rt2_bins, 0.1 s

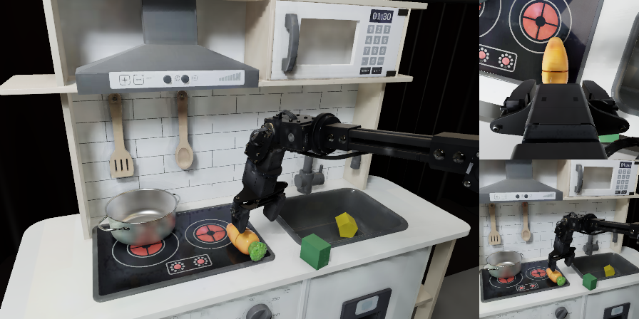R 303 63 73, 24 4 -97, 20 -98 1, 50. Camera -100 287 356, 84 -40 -38, -42 -91 3

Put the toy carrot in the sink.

0 128 128 127 128 128 128 0
